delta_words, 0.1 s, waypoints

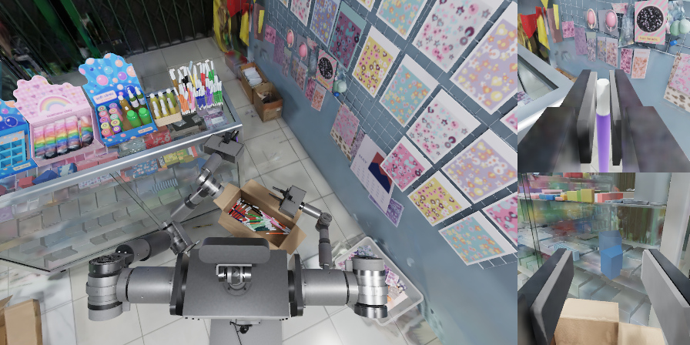R 104 1302 605, -88 0 48, 48 0 88, 35. L -80 988 743, 37 26 89, 92 -3 -38, 6. Camera 1101, 2 88 48, 100 -2 0

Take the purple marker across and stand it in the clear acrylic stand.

R right 0 tipaway 0 close 1 L left 52 up 75 away 53 tipaway 1 ccw 14 tipleft 1 close 6
